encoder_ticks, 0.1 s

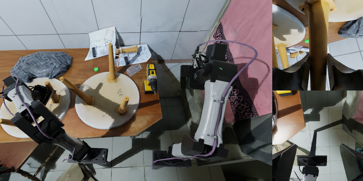R joints -12 85 111 -86 -6 -10, 276 -276 322, 50 1 -86, 0 -100 -1, 87. L joints 51 99 80 -54 22 -108, 317 470 157, 46 -3 -89, 38 91 16, 32. Camera -96 -26 891, 51 1 -86, 4 -100 1
1916,3011,3308,1064,1977,1933,87,2629,3177,2959,1432,2297,822,32

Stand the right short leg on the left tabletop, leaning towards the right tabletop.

1916,3011,3308,1064,1977,1933,87,2623,3205,2919,1525,2269,781,0
